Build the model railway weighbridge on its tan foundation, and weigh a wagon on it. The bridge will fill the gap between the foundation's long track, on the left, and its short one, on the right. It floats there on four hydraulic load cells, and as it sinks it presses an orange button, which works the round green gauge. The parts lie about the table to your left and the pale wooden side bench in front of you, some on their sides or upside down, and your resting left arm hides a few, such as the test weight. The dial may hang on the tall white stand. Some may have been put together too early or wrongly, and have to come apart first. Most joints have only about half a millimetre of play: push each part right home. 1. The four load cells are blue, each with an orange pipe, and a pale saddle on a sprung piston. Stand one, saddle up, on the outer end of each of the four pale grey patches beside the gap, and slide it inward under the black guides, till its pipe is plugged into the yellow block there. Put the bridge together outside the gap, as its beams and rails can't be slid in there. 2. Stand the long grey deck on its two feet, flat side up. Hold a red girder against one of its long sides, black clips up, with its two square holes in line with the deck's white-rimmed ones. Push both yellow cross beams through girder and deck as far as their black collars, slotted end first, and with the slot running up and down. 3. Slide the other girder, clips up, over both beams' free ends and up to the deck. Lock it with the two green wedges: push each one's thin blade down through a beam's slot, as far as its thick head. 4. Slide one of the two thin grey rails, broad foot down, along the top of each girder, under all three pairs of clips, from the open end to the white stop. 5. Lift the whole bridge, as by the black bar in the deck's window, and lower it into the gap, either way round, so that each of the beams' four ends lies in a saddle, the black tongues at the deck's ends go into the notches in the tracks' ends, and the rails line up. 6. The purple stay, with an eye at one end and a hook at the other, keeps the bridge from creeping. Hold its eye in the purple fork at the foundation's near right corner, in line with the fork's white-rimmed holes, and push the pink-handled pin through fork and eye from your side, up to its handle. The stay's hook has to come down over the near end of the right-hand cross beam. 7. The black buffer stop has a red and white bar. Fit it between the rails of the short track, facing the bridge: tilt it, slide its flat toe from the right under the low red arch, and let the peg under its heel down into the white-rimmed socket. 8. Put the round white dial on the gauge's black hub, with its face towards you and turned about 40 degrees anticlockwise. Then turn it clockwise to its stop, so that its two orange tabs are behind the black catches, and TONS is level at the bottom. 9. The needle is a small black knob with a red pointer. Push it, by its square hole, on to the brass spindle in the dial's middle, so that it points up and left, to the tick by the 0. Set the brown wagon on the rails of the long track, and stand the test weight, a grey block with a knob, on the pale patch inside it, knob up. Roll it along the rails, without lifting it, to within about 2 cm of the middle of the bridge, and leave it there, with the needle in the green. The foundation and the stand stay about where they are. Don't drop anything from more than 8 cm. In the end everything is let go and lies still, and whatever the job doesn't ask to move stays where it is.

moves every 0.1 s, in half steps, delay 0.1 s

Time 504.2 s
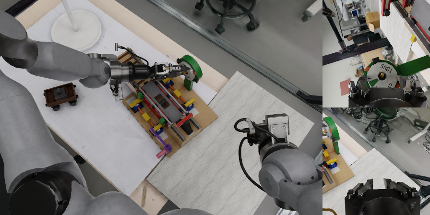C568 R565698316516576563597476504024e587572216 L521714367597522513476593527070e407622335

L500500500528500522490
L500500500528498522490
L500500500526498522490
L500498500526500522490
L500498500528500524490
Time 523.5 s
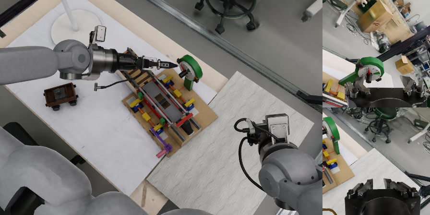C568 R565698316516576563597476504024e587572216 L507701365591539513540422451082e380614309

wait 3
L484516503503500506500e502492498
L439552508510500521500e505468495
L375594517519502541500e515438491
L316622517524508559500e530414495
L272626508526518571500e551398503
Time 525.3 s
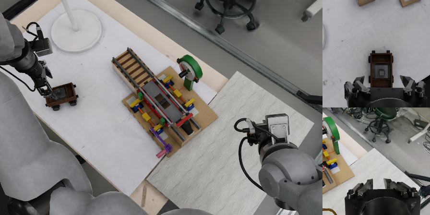C568 R565698316516576563597476504024e587572216 L404732362508600501530499405082e420577319

hold
hold
L502524502
L503544504
L504542501
L505532503
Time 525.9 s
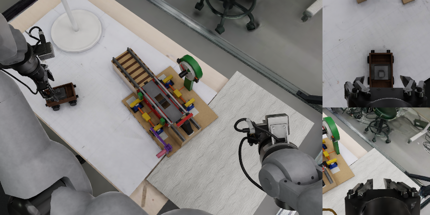C568 R565698316516576563597476504024e587572216 L404737362508600501530499405082e418580322

L505528505
L505526503
L503518504
L501514504
L501514504
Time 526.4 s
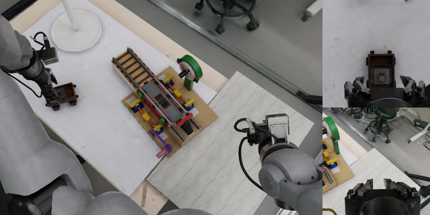C568 R565698316516576563597476504024e587572216 L405743362508600501530499405082e416585324

L503514504
L503512504
L503512504
L503512504
L502508502
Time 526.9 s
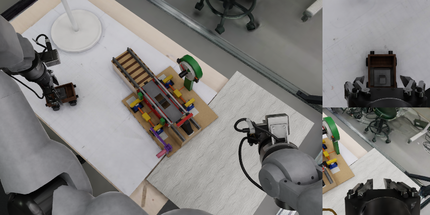C568 R565698316516576563597476504024e587572216 L405746362508600501530499405082e415587325

hold
hold
L501500504500500500460
L501500504500500500460
L500500502500500500460
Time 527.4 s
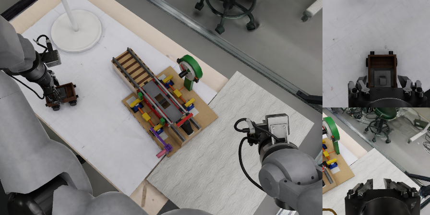C568 R565698316516576563597476504024e587572216 L405747362508600501530499405067e414588325

L500500500500500500460
L500500500500500500460
L500500500500500500460
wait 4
L500474500
L500446500
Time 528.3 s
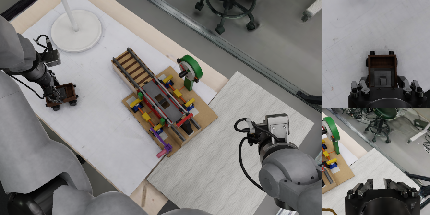C568 R565698316516576563597476504024e587572216 L405746362508600501530498405062e415587325

L501430506
L501432506
L498434502
L498432502
L499458504
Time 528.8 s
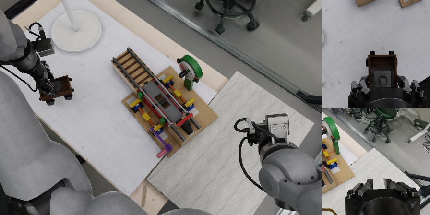C568 R565698316516576563597476504024e587572216 L405731362508600501530498405062e420577320

L501484504
hold
hold
L500496502
L500496502
hold
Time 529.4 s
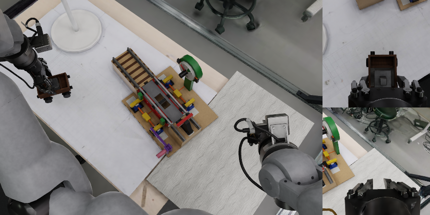C568 R565698316516576563597476504024e587572216 L405727362508600501530499405062e422574318

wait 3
L508498509500506500490e505502503
L530492533502520500490e516502509
L563486562504542501490e534504519
L597482583507560503490e551506524
L627486588504570501490e562510530
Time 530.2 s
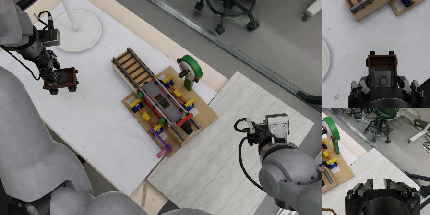C568 R565698316516576563597476504024e587572216 L414725370507600501509500400062e427574320

L652490580502578502490e569518535
L666498567500580502490e571522535
L672504548498578500490e571528535
L661512529498572500490e564530532
L640514515498562500490e555530525
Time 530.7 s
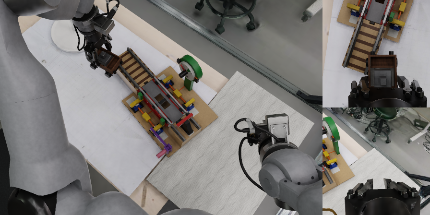C568 R565698316516576563597476504024e587572216 L454724385505600496443500418062e443578327

L610514504496546501490e542526519
L567508501498526500490e526518512
L527504504500510500490e509508505
L505502503
hold
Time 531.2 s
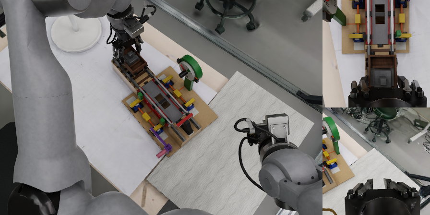C568 R565698316516576563597476504024e587572216 L473726385503600493422498437062e451583331

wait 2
L502502502
L502504502498500498490
L502508500
L502510500
L502506500e487504504
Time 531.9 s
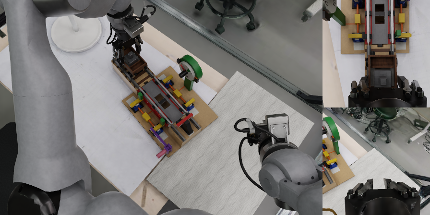C568 R565698316516576563597476504024e587572216 L473727385503600492422498437062e451584332

Le486502502
hold
L505498503
L503498504
hold
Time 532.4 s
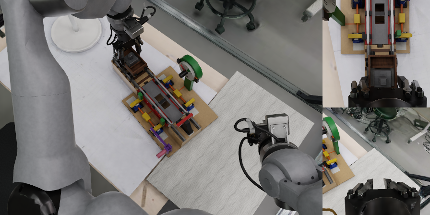C568 R565698316516576563597476504024e587572216 L473728385504600492422498437062e450584332

hold
hold
L502504500
L500510500
L500510500
L498506500
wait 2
